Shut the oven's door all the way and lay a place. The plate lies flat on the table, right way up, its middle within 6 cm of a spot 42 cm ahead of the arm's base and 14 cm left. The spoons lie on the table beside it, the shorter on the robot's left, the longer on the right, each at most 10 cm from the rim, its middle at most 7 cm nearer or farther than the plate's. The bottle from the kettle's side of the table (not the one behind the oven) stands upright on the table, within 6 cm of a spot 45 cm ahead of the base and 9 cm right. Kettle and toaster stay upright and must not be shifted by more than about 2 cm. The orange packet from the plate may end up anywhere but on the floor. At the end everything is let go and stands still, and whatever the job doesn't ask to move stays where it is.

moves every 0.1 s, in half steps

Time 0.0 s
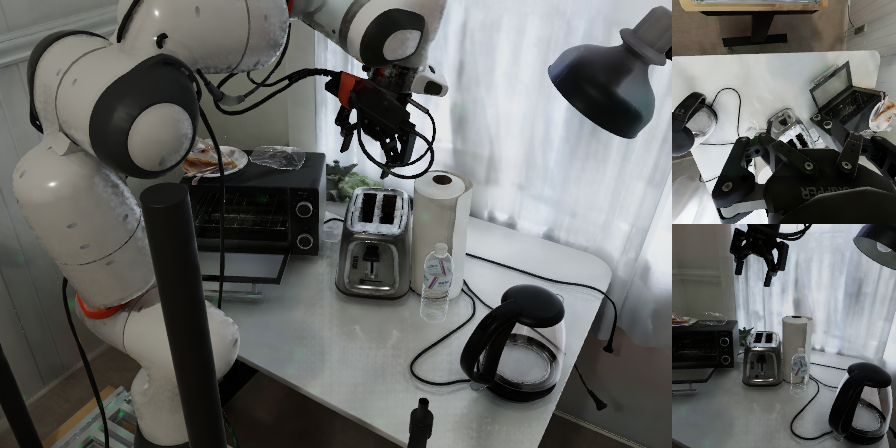C532 R511623496476596513425473561087e441555404

R482536510506494498460
R465570516511490495460
R439618527520482491460
R415650531528476491460
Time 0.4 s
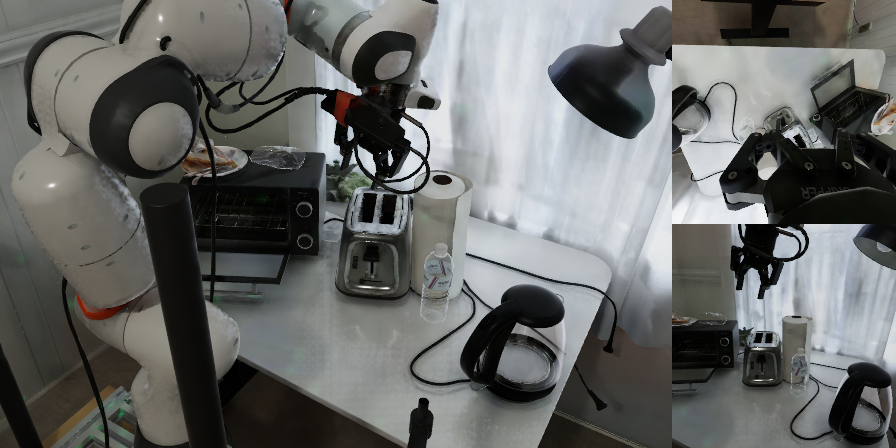C532 R510630499478596515422473557066e440555404

R398664528532474490460
R395666523534472489460
R395664520535472488460
R397660519534474486462
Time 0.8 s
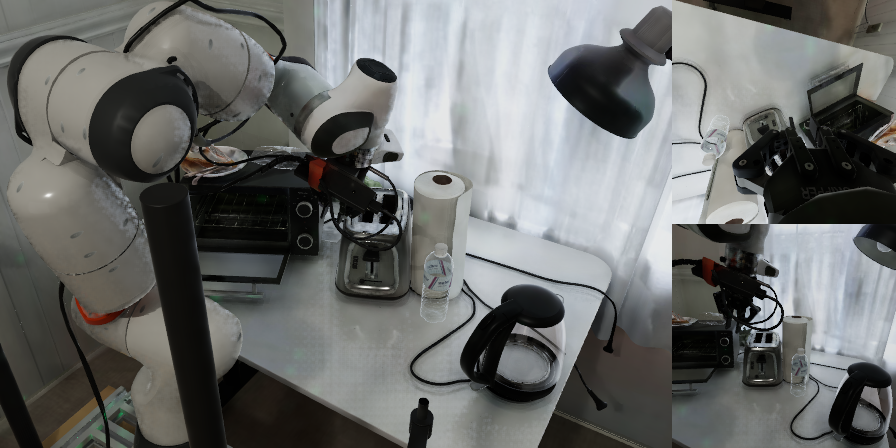C532 R497656506479594526414470542028e439555401

R400658520534474486471
R404658522534474486481
R409662523532474486490
R419668523529474485500
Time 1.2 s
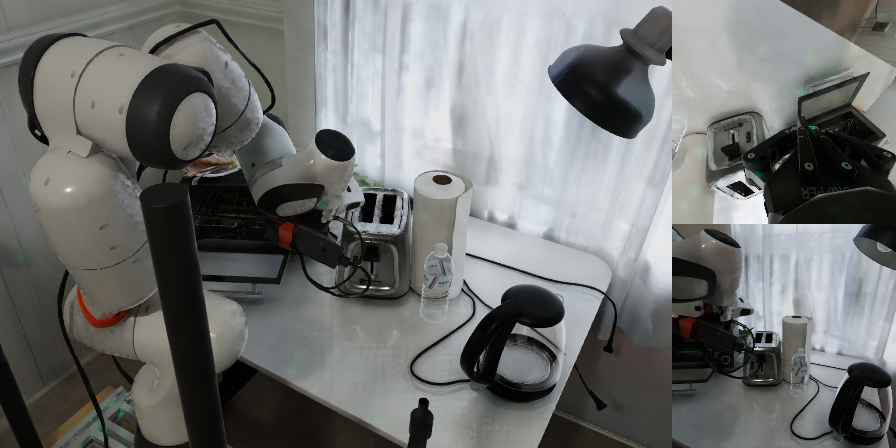C532 R479682512479588542408467523000e443555407

R428672525526472482500
R433676529525472480500e503532711
R442672542524474479500e492546720
R449670556524476479500e484564726
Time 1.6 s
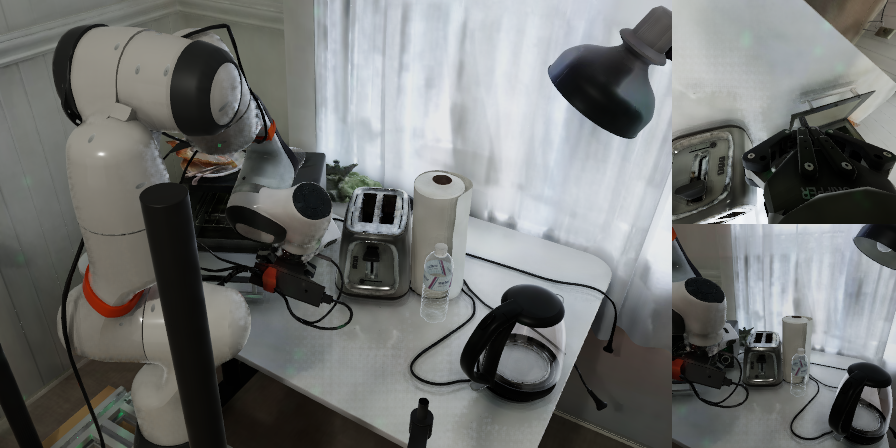C532 R469701514477584549406469510000e445557426

R458656570518480480500e483572710
R469638579513484484500e481576689
R487612577505488487500
R498582572502492492500
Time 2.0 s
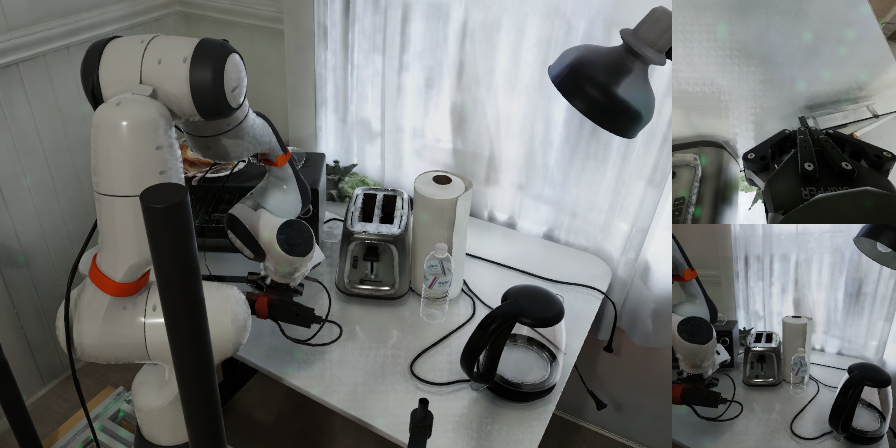C532 R463719523478582553404474502000e443565450

R503554565503496493500
R503538558
R503524539
R501512523
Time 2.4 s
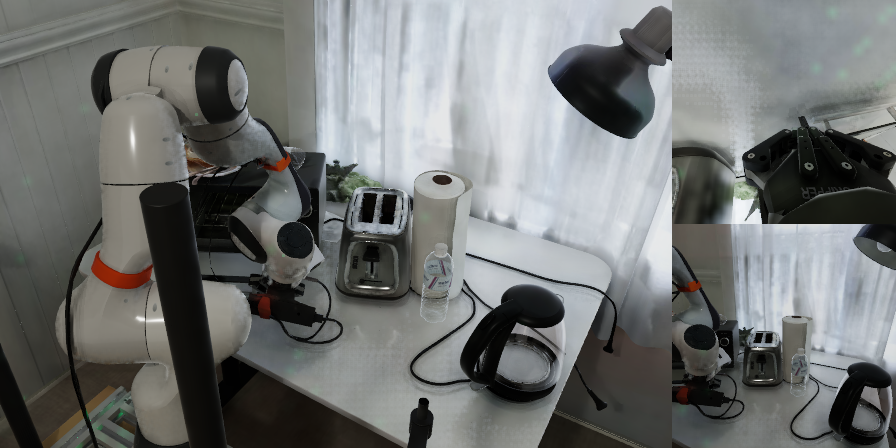C532 R463725530479582553403475501000e442571459

R501506509
R501500504
R499496503
R499496503
R499496503
R499496503
R499496503
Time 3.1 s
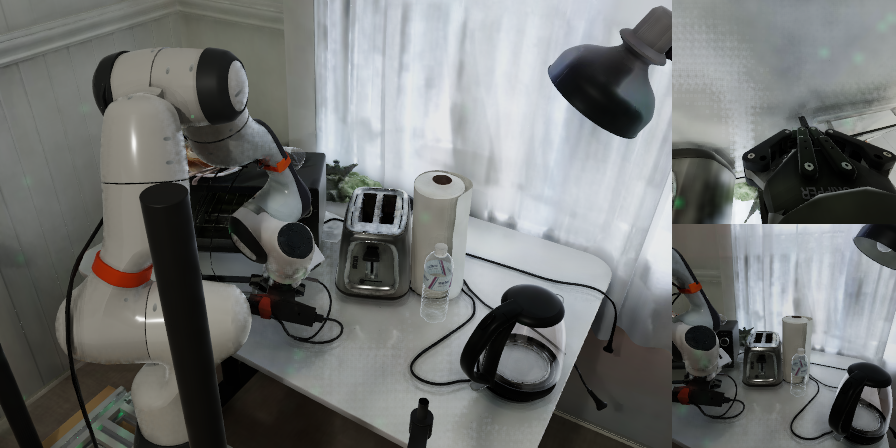C532 R463726531480583553403476501000e441572460

R498496501
hold
hold
hold
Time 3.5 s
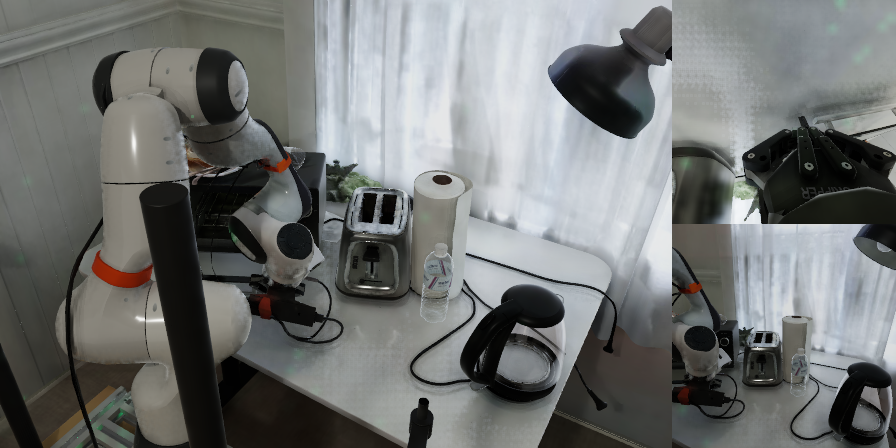C532 R463726531480582553403476501000e441572460

hold
hold
hold
hold
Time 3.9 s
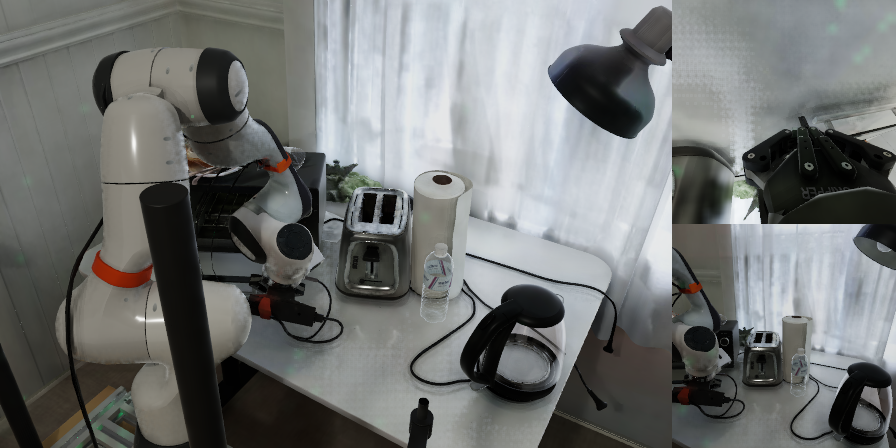C532 R463726531480582554403476500000e441572460

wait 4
R501480504
R501460512
R503436522
R503418529
R504404541
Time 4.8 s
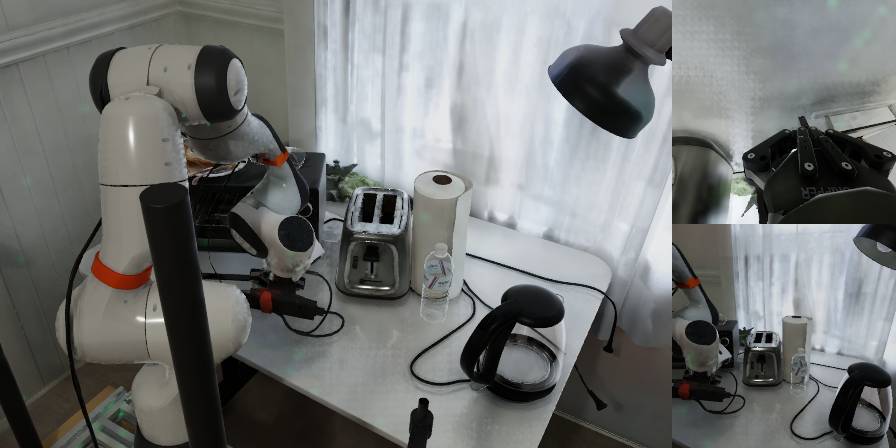C532 R463721532479582553403476499000e442569457

R505390557
R506382573
R507378589506506501500
R508384601506506501500
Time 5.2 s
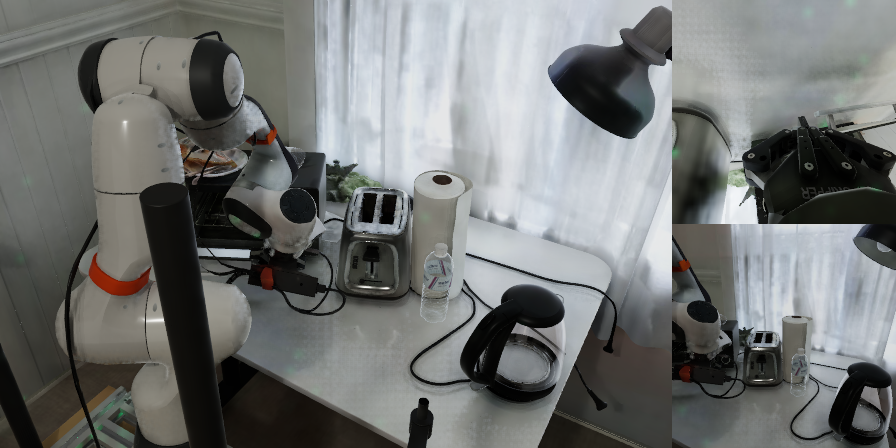C532 R463710538478583552403475499000e442565450

R509392610504506499500
R510406611503506498500
R511418616503506498500
R510436619502506499500
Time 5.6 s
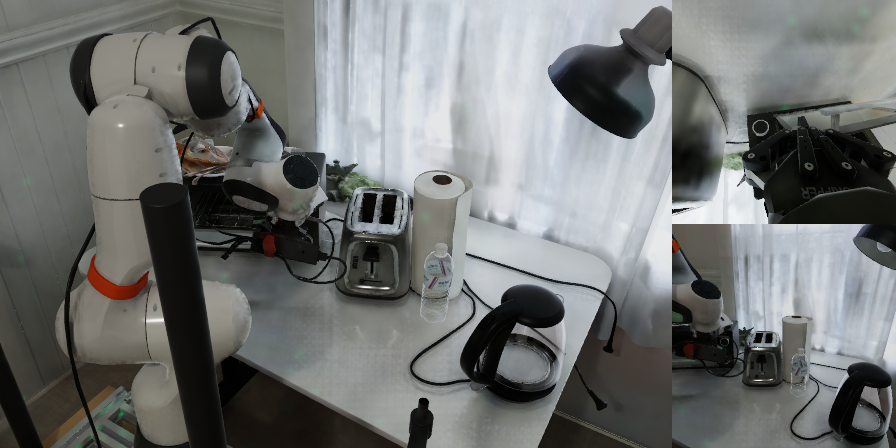C532 R464697549478582554403475498000e441563446

R510452619
R510470611
R511482609
R511492601
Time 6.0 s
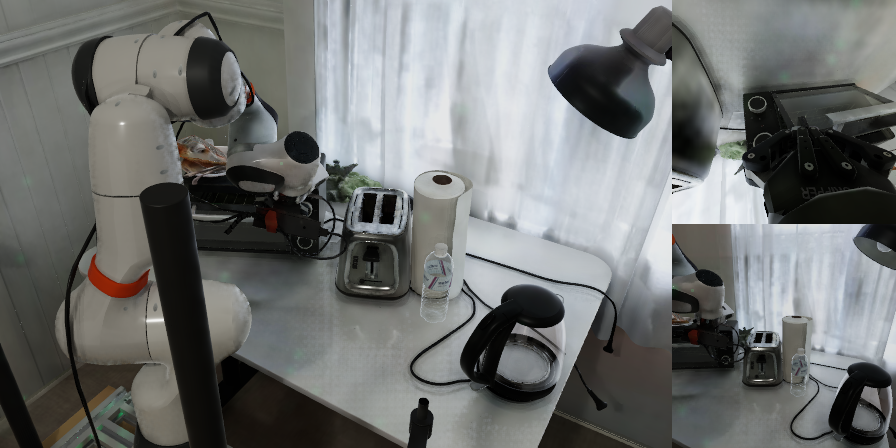C532 R465690562479581554403475499000e441564449

R510498597
R508504584
R509508574
R509510564
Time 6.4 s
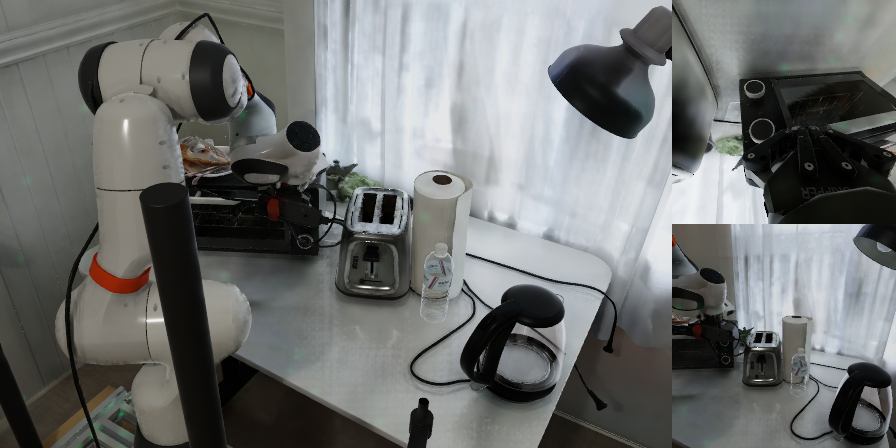C532 R465689571479581555403475499000e440567454

R509512557
R508512543
R506512534
R507512524
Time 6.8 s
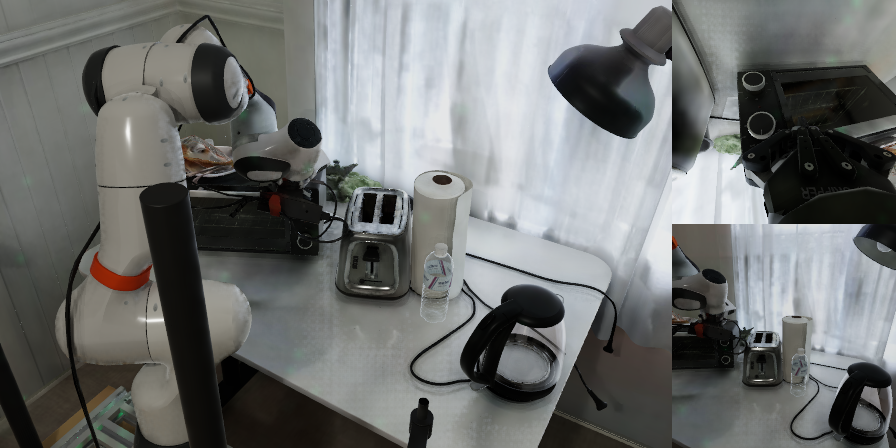C532 R466689575479581555403475499000e440569457

R505510518
R504510517
R504510517
R504510517
R504510517
R503510515
R503510515
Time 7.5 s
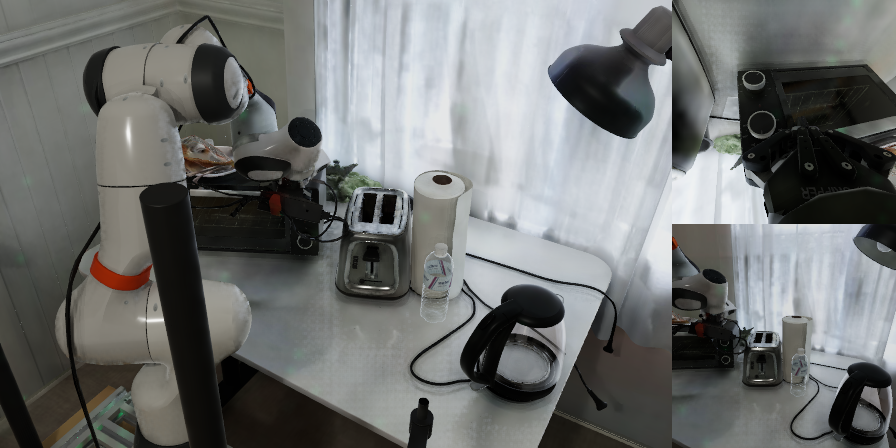C532 R466689575479581555403475499000e440569457

R503508515
R503508512
R503506512
R503494498496506508500
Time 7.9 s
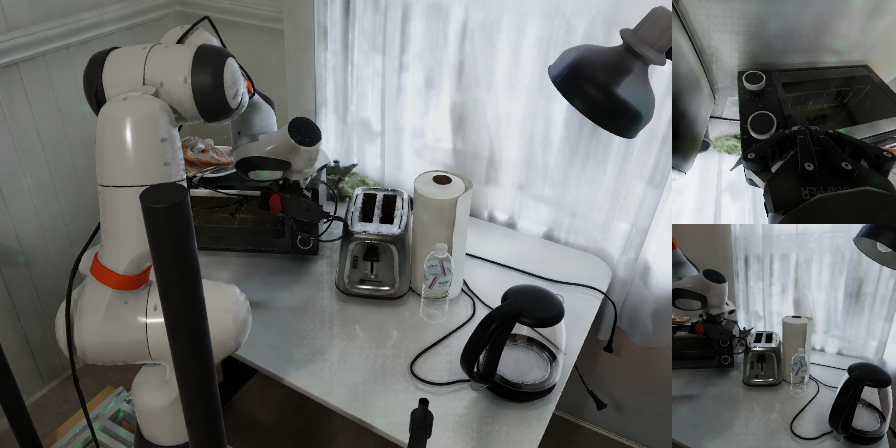C532 R466690576479581554403475500000e440569457

R503480483494512516500
R504454459493520529500
R499428438491524540500
R490398449490528550500
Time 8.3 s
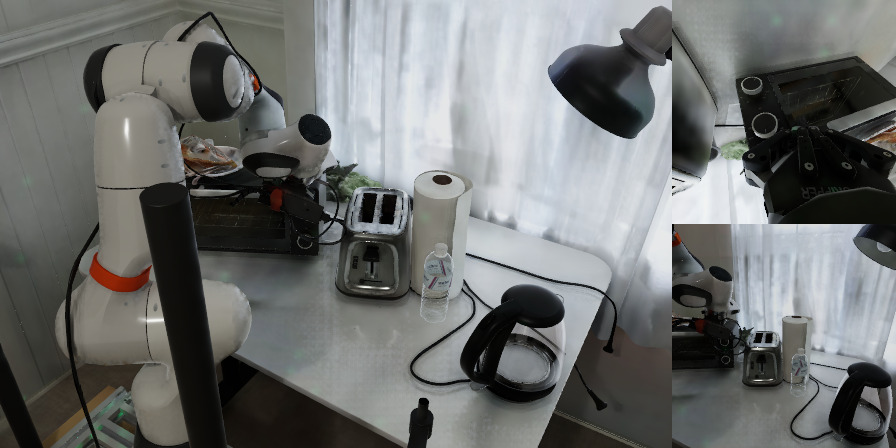C532 R467685573473580554408462509000e441567454

R481376469489532556500
R466378496488534557520
R454392514488534557520
R439432524487530552517
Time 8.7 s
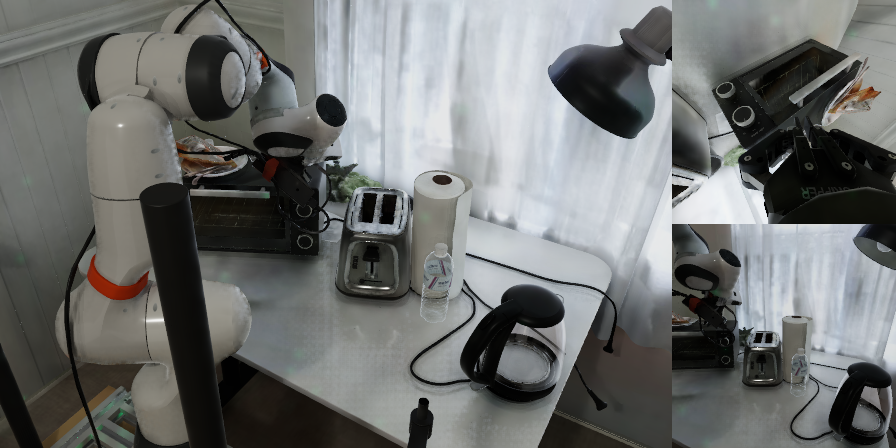C532 R463668573460572556425439525015e443563445

R429468531486528548508
R423494536489526544500
R415510538489526541500
R419518541490524538500
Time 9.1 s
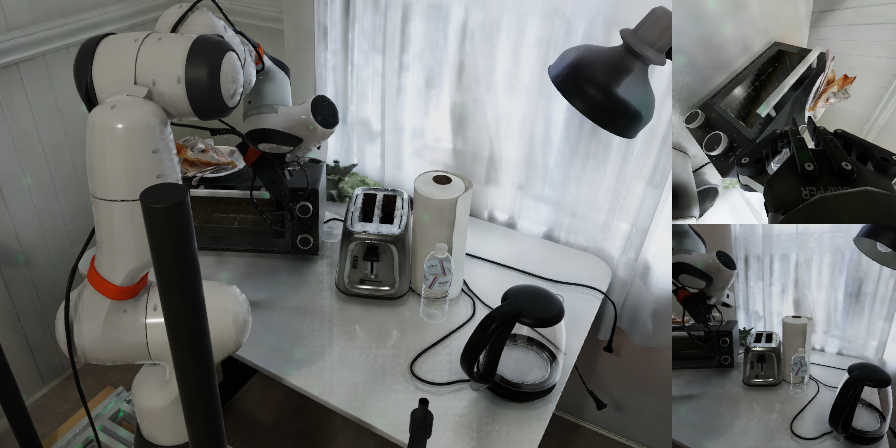C532 R453664576452566559441427534020e442562445

R424522542490524536500
R441518538491520530500
R453516534491518526500
R474510525492514517500
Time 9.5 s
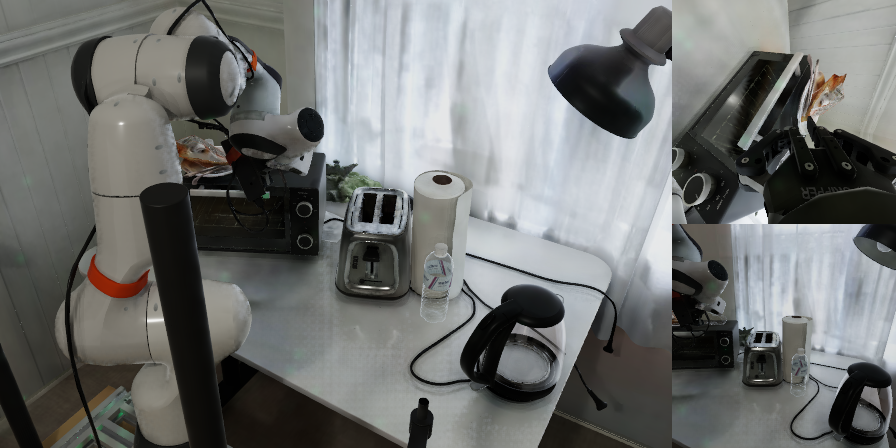C532 R442667580448560561458420542020e441564449

R486506519495510511500
R496504515496506505500
R499504513498506504500
R498504511498504504500
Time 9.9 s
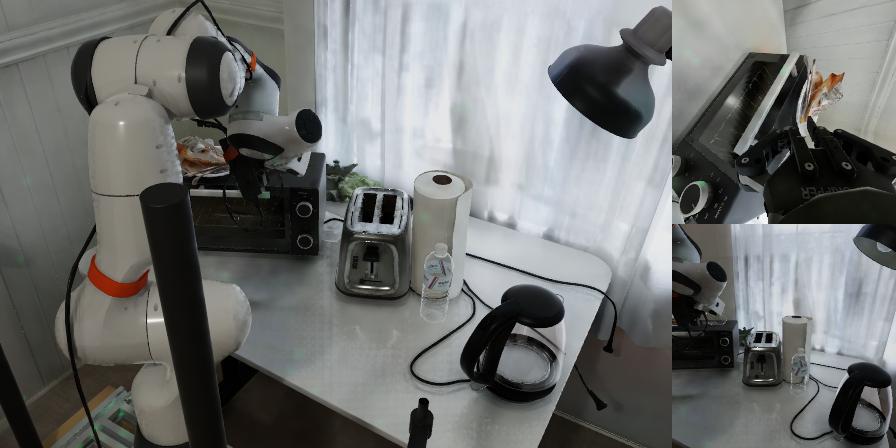C532 R441667581447559561460419543020e440564449

R498506511498504504500
R498506511497504502500
R498506511497504502500
R498506511497504502500
R498508508497504502500
R498508508497504502500
R498508508
R498506508
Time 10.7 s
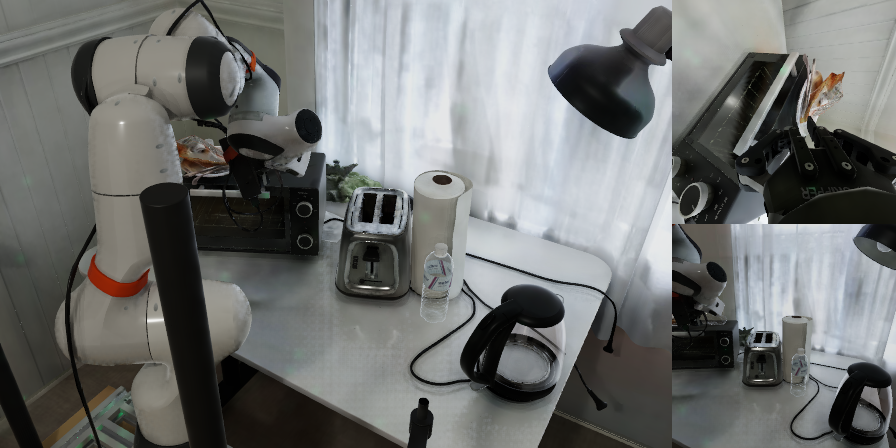C532 R441667581447559561460419543020e440565450

R498506508
R500504507
R502504506
R502502503
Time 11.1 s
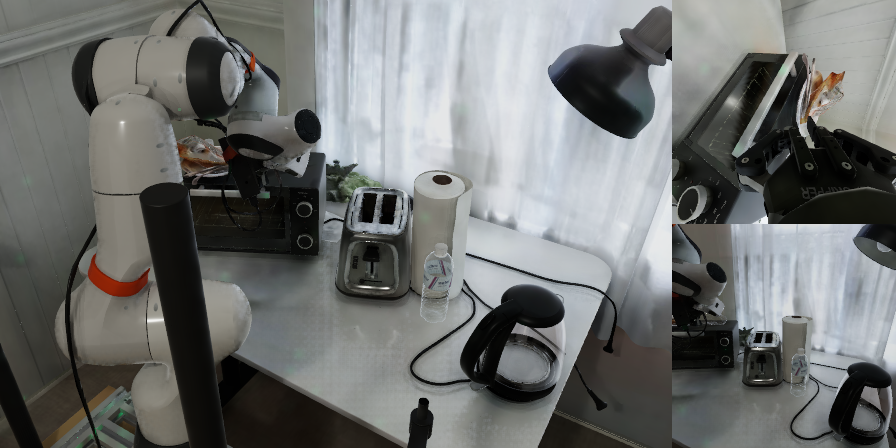C532 R440667582447559561461419544020e440565450

R502502503
hold
hold
hold
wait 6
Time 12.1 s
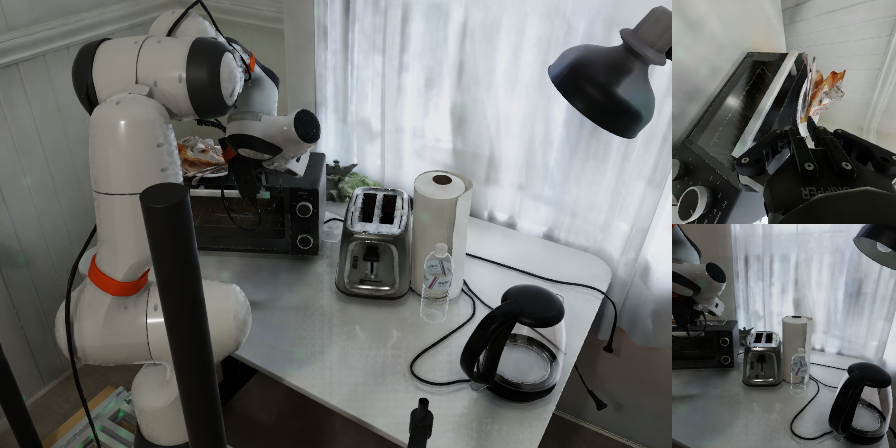C532 R440667582448559562462419545020e440565451

hold
R496514505
R491528511
R487536516
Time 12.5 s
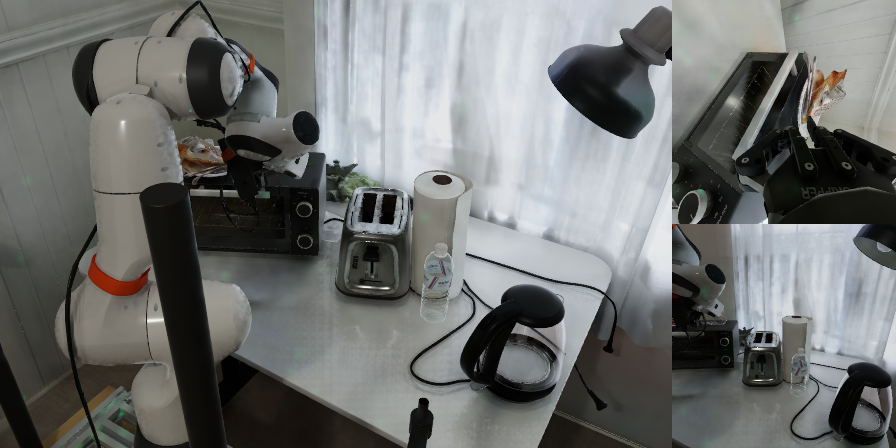C532 R440669583448559562463419546020e440566452

R485540520
R486532519
R491524518
R491516516
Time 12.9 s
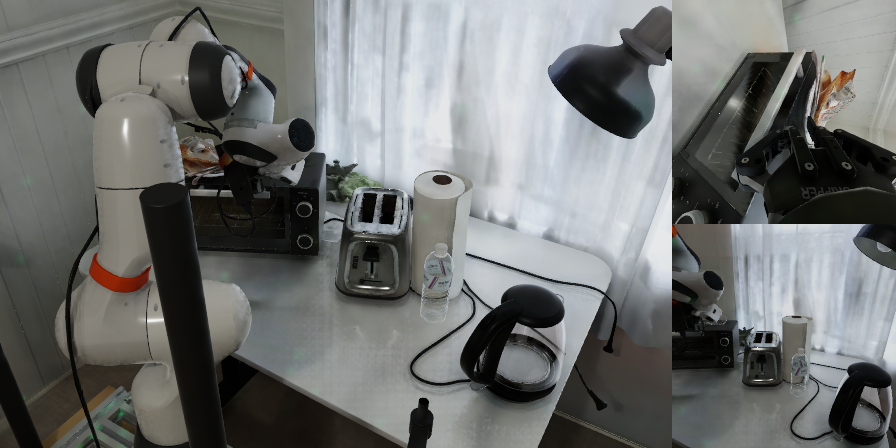C532 R437674585448559561464419547020e439568456

R491512516
R491510516
R490510517
R488508518
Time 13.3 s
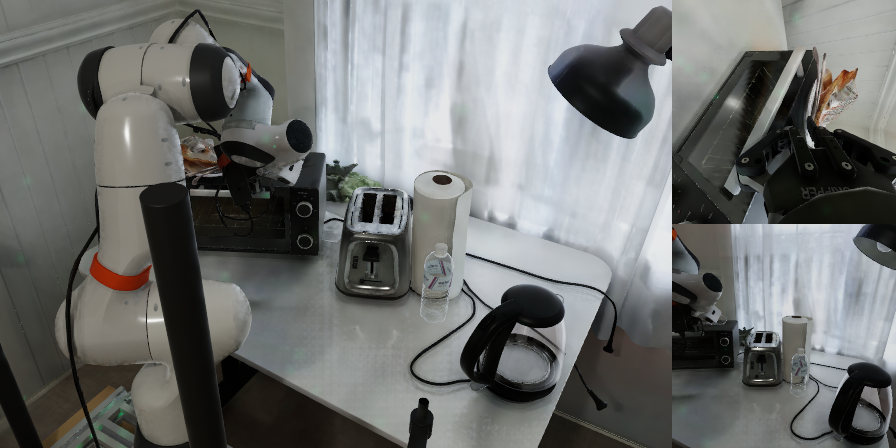C532 R436675588448559562464419546020e439570457

R485506517
R483506518
R485506517
R486506515
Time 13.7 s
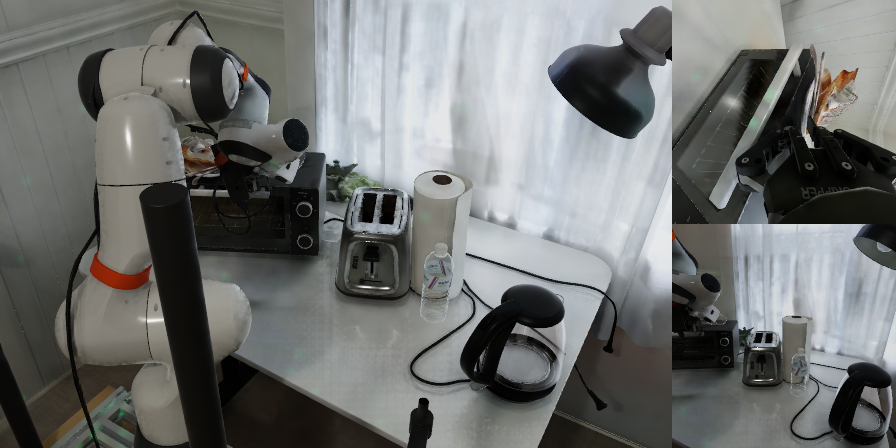C532 R434675590448559562463419546020e438571459

R487506513
R487506513
R489506512
R491506508
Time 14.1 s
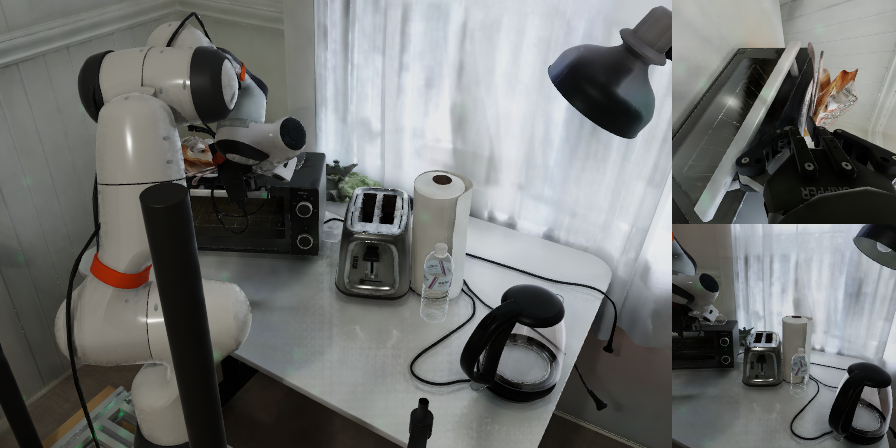C532 R432675592448558562462419545020e437572460

R493506504
R497506502
R497506499
R497506499
R499506498
R499506498
R499506498
R499506498
R499506498
R499506498
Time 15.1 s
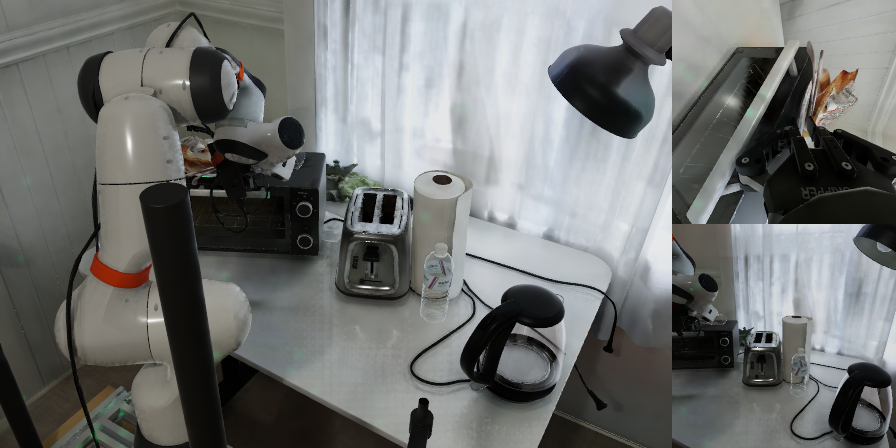C532 R432675593448559562462419545020e437572461

R501506497500500500480
R501506497500500500480
R501504497500500500483
R502496499500500500493
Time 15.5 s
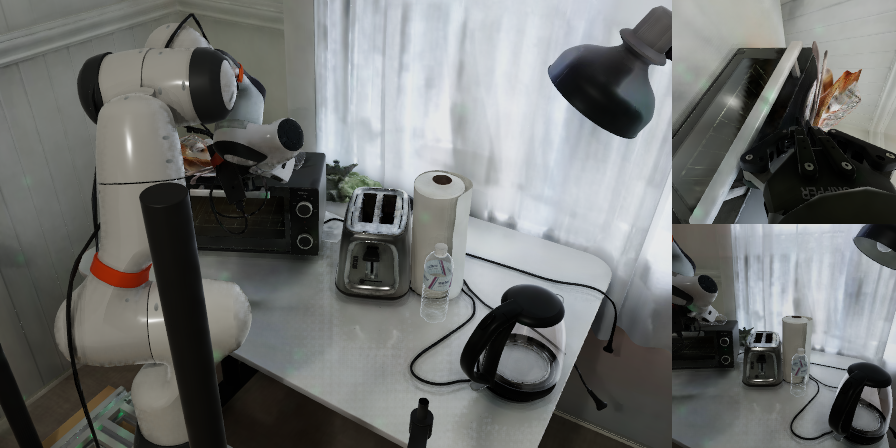C532 R431676593448559562462419545006e437572461

R502496499500498500494
R502496499500500500494
R502496499500500500494
R502496499
R502496499
R502496499
R502496499
R502484499501500502494
R502472499504500502494
R502458499505500504494
R501446497506498506494
R498440497507498507494
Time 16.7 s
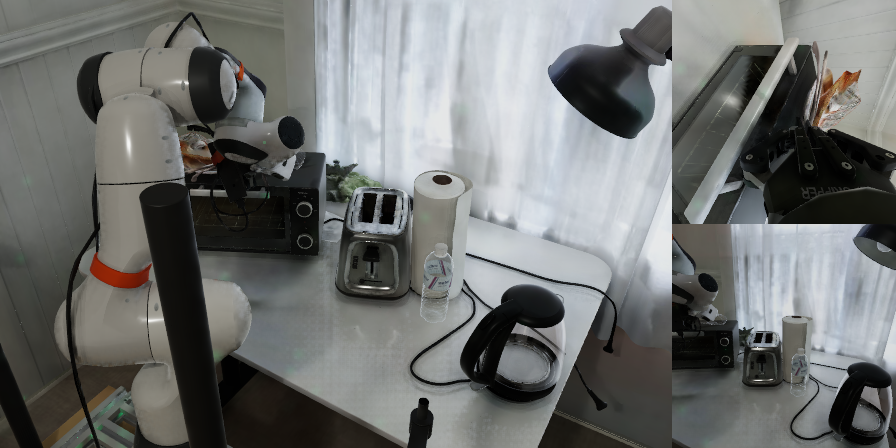C532 R432674594448558563462419544006e437572461

R496438493507498507494
R494450492506498508494
R494462487503498508494
R494472487503498508494
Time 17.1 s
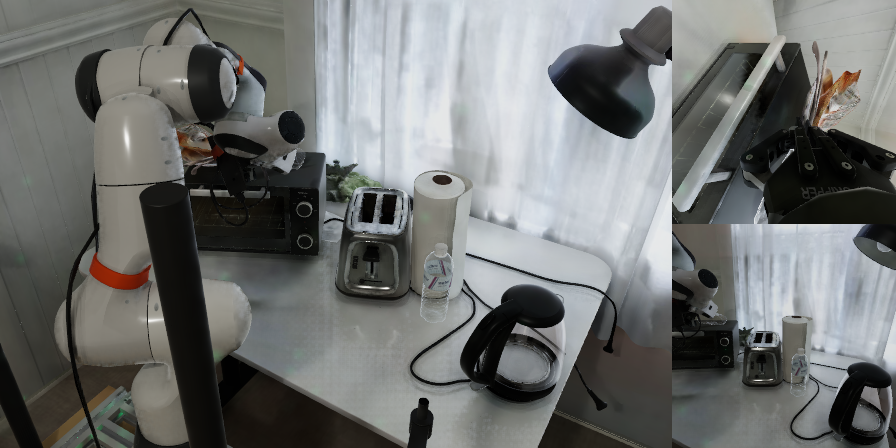C532 R432670594448557564463418543006e437571459

R493476486502498506494
R493476486502496506494
R493476486502496506494
R493476486502496506494
R493476486502496506494
R493476486502496506494
R495480486502498506494
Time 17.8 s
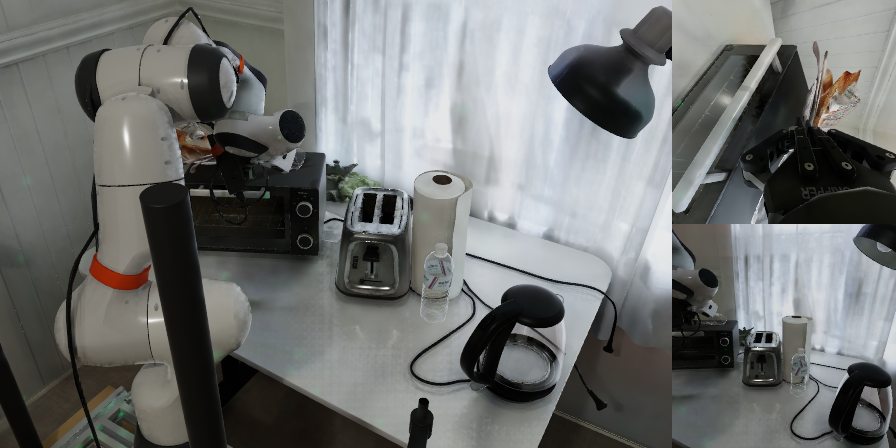C532 R432669594447556564464417542006e437570459

R498486487
R499494488
R502498492
R501500494
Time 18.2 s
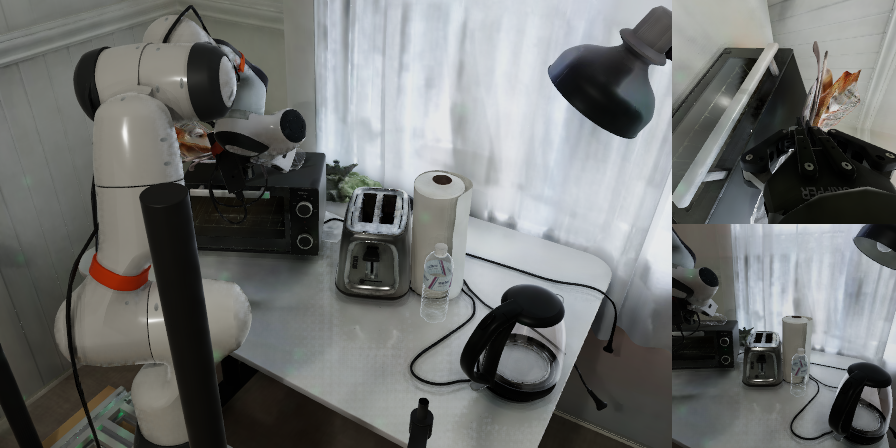C532 R432667593446555564464416542006e437569457

R501500494
hold
hold
hold
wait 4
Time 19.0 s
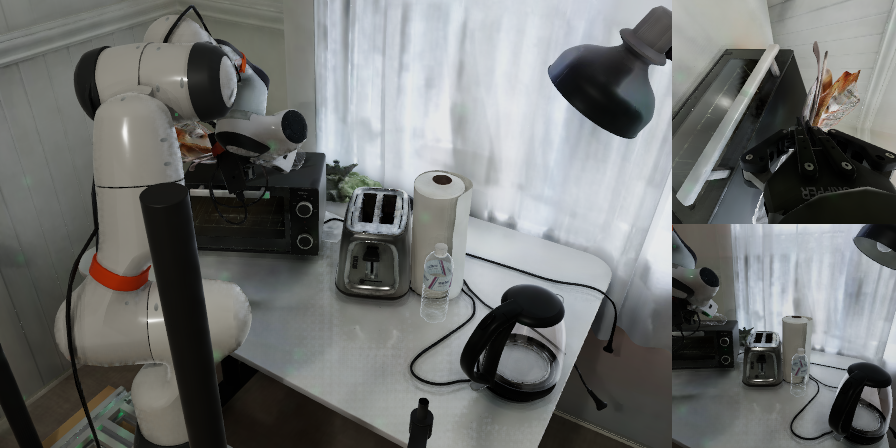C532 R432667592446555564465416542006e438569457

hold
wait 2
R511500481500496500494
R525498462502494499494
R547498427502490499494
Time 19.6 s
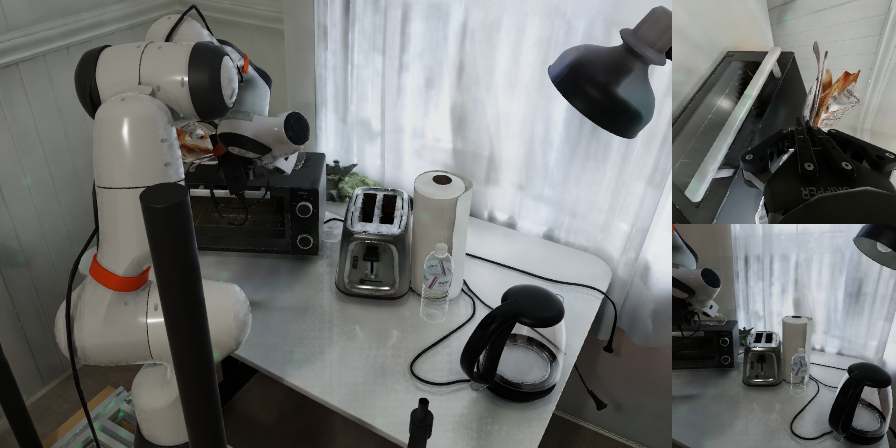C532 R433667590445554563466416542006e439568455

R564496399501484497494
R578494372501482497494
R583490359501480497494
R582490350501478497494
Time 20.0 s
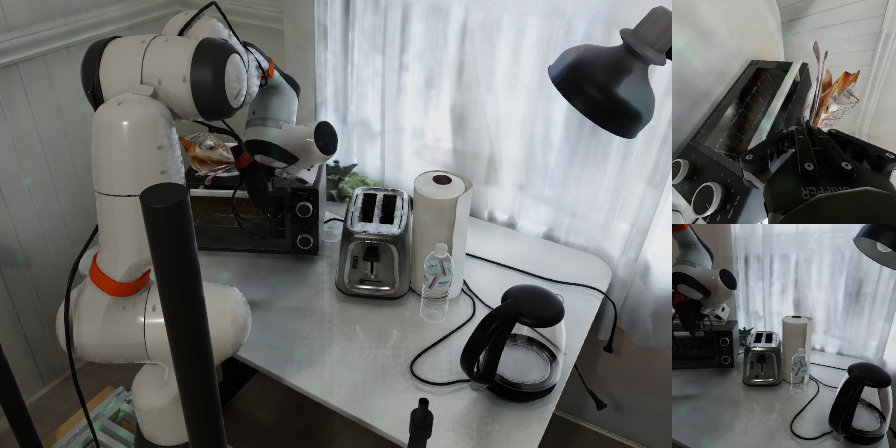C532 R445667574440554559463416539006e444564448

R581490349502478496494
R579490350502478496494
R579490352502478496494
R580492354502478496494
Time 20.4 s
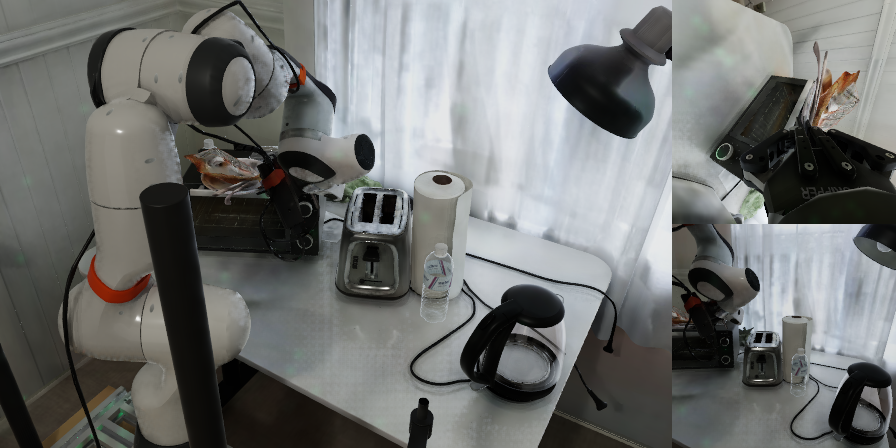C532 R457667552434554552459416535006e449560437

R582492357502480496494
R581506363502480496494
R582520367502482496494
R576554383499484496494
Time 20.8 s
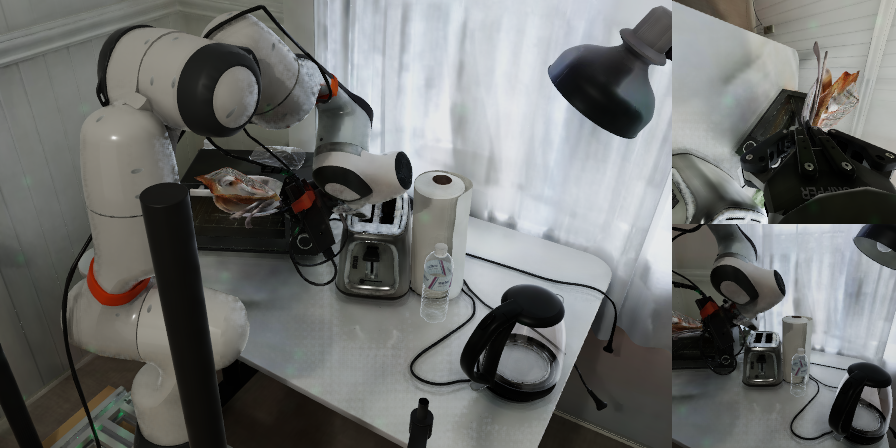C532 R469668531429553547457415530006e452559431

R570582397499484496494
R555614424498488494494
R546642447498488494494
R537662470496490493494
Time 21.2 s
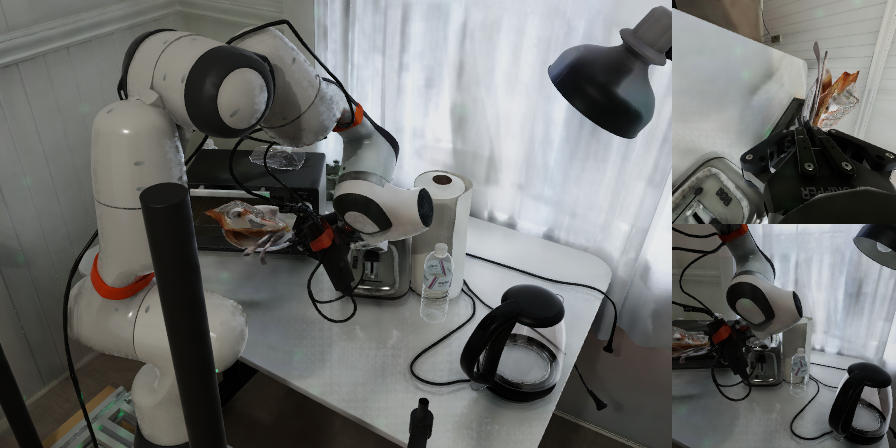C532 R475681517427552544455415527006e457561436

R533670488497494495494
R532666498497496495494e555584627
R534662504497496495494e557592620
R534644508498496494494
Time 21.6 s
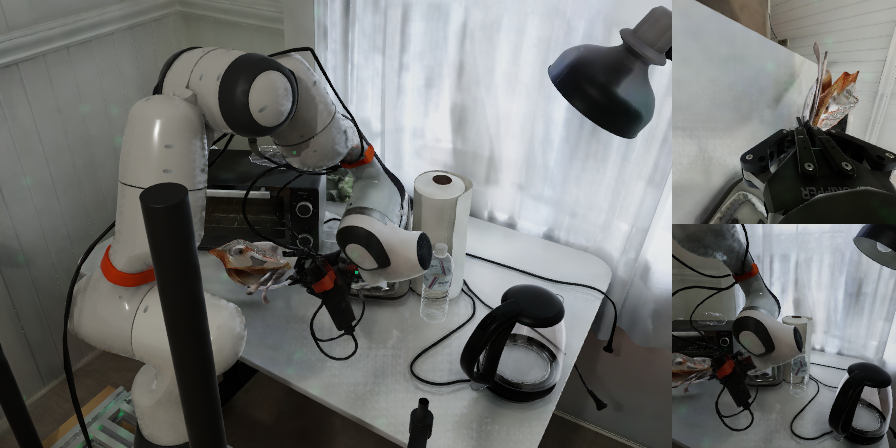C532 R475700514426552542455415527006e462569450

R537628511497498492494
R536608514499498491494
R532594515498498489494
R532580515498498489494
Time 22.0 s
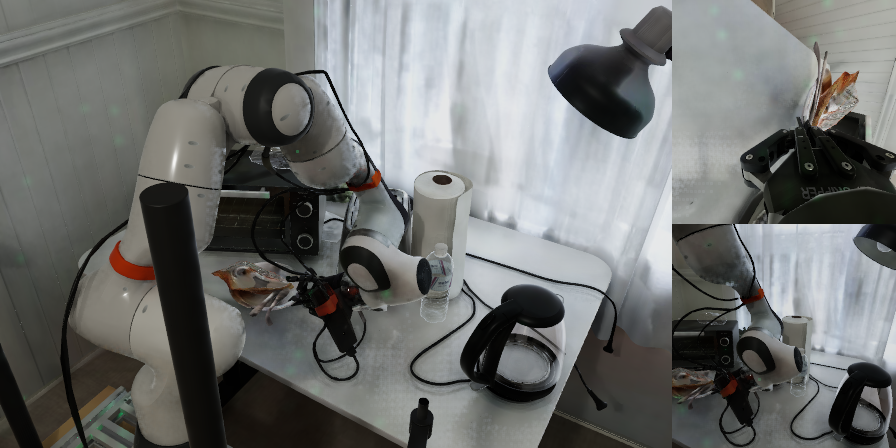C532 R476715514426553542455415527006e467578460

R531572513497498488494
R529562511497500488494
R528554510498500489494
R528550510498500489494
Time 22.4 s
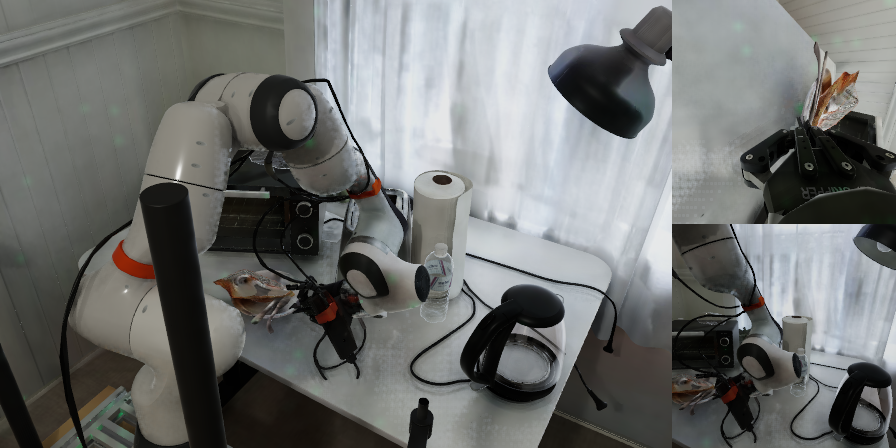C532 R476721514427554541454416528006e468582463

R527548508498498489494
R527542508498498489494
R527536508498498489494
R527532508499500491494
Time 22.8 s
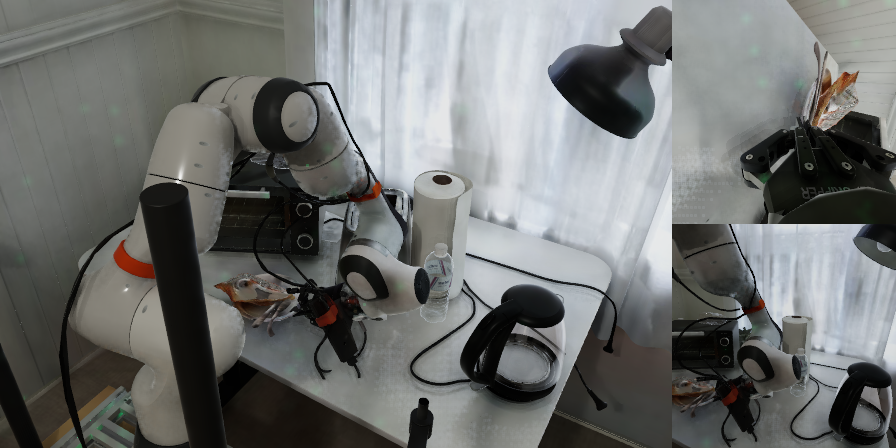C532 R476723514427554541453416528006e469583464

R527528508499500491494
R526528506497500492494
R524528508497500492494
R524528508497500492494
R524528508497500492494
R524528508497500492494
R524528508497500492494
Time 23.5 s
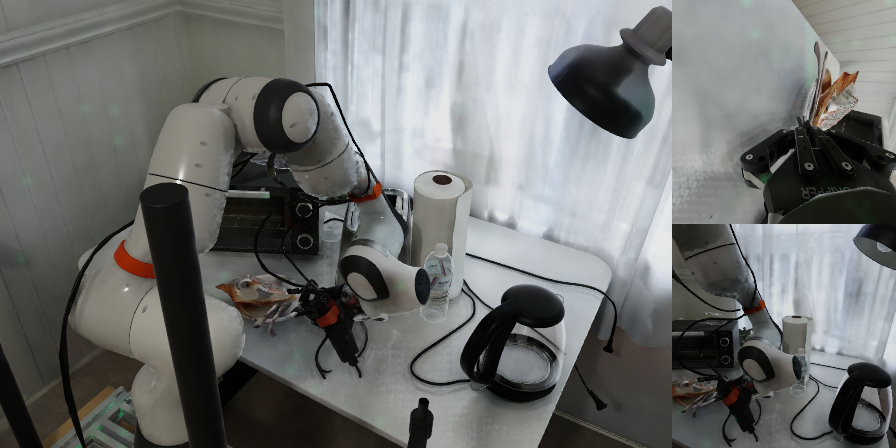C532 R477724515427555541453417528006e469584465

R521524505497498492494
R512518504
R507510503
R503504501
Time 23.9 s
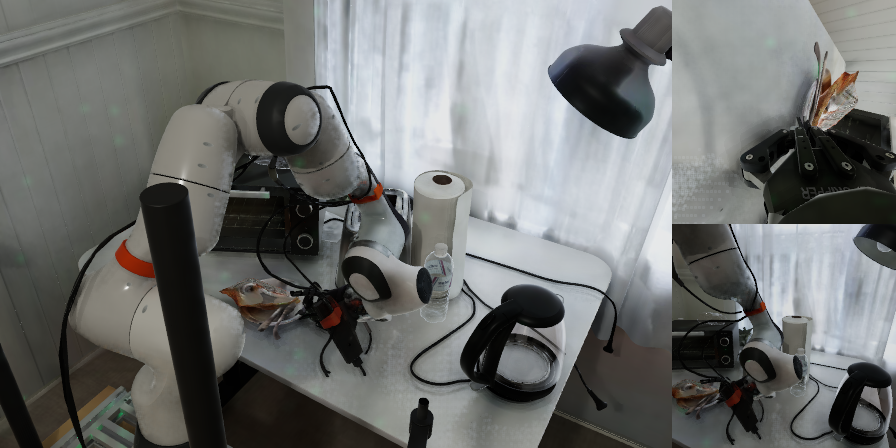C532 R479726515428557540451418529006e469585466

hold
hold
R501502497499500498515
R501502497499500498515
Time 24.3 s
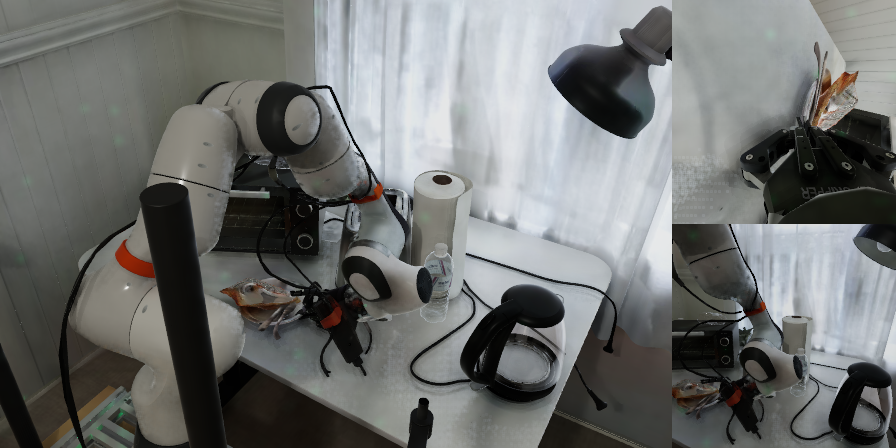C532 R479726516428557540451418528007e469585466

R501502497499500498515
R501502497499500498512
R504506495
R503510493
